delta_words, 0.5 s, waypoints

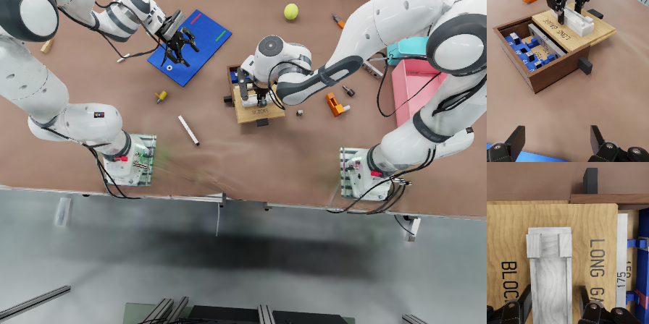R 72 951 491, -3 100 4, -14 -5 99, 51. L -212 909 653, 61 73 -31, -45 0 -89, 73. Camera 1035, 0 98 22, 100 0 0

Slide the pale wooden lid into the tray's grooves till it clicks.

R left 8 away 20 ccw 1 tipleft 1 close 1 L down 1 away 1 tipaway 0 open 1
